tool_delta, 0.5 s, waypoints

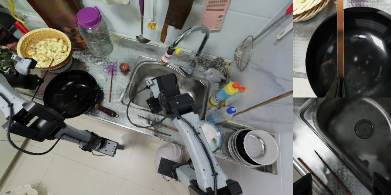R 47 597 221, -23 89 39, 86 0 51, 68. L -516 584 317, 9 87 48, 99 -1 -17, 6. Camera 819, 0 93 36, 100 0 0

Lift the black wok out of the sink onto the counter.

R447599447480501540501 L461514609495505530494
